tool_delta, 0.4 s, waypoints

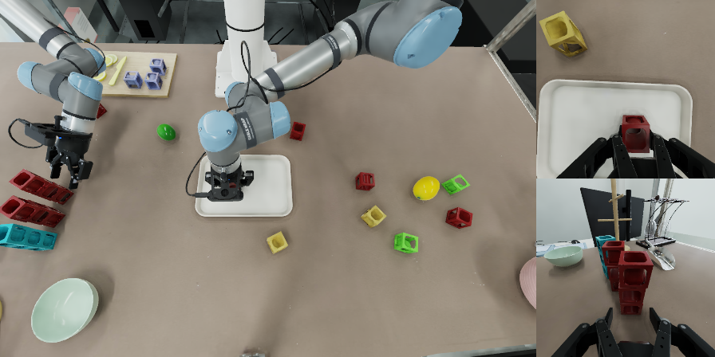R -597 661 273, -38 58 -72, -89 0 46, 72. L -82 671 270, 0 100 0, -100 0 -5, 45. Camera 700, 4 91 41, 100 -5 0

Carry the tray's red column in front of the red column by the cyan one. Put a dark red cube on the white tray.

R500501487500500500499 L500500502500499500516
